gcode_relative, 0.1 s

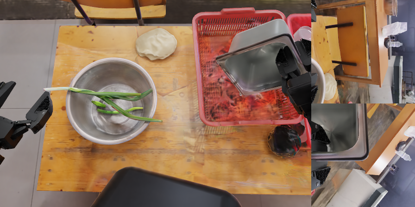R 447 -300 302, 95 1 -30, 19 -79 59, 12. L 371 323 262, 92 -28 -28, -29 -96 2, 82. Camera 142 6 852, 29 2 -96, 1 -100 -2

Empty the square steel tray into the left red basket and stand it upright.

T1 G91 G1 X-3.0 Y-0.1 Z-0.5 A1.3 B4.1 C-0.3 S0.0
